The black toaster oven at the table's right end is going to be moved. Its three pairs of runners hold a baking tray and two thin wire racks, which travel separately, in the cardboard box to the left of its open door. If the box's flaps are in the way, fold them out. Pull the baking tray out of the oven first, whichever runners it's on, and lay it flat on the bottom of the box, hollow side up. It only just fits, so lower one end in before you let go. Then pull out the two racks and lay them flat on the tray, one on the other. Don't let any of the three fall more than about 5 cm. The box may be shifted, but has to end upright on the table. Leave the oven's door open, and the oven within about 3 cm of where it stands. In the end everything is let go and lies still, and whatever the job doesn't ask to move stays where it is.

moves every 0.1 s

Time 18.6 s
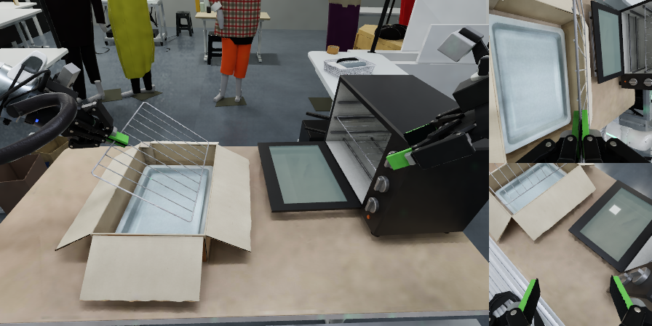C537 R563558342449574544566500575087e647544211 L437578375573563527565424500004e389505243

hold
hold
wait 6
L501509500500500499496
L501518500500499498496
L501537502501499497496
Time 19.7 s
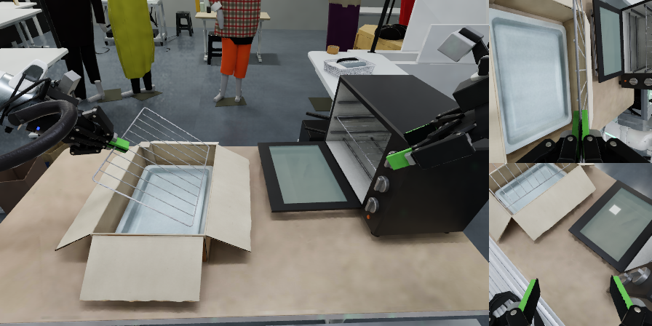C537 R563558342449574544566500575087e647544211 L437583374574561527563423501004e388504245

L502549503502499497496
L502551503
L501544503501499501496
L498529503501499509496
L495523502501499517496
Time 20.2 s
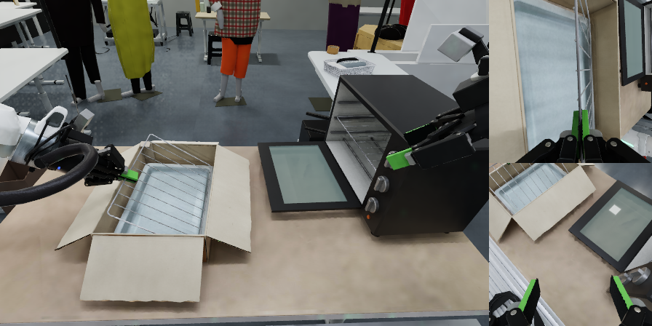C537 R563558342449574544566500575087e647544211 L437604375571565528568426501006e391502255

L493516501501500524495
L489519499500500527493
L490519498500499527491
L491518498500499526488
L492516498500500520486
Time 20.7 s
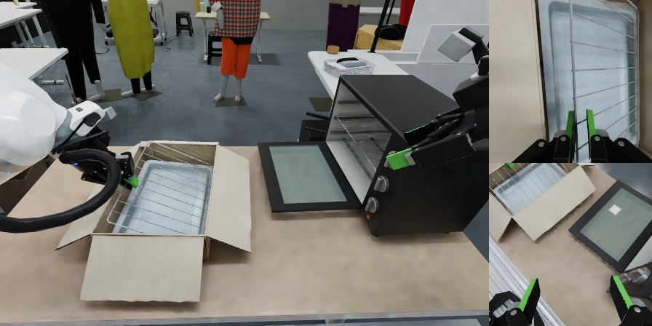C537 R563558342449574544566500575087e647544211 L434610375540587529591458501017e397502253

L493512499499500513483
L495508500499500506482
L498505500500500503481
L499504500500500501481
L499504500
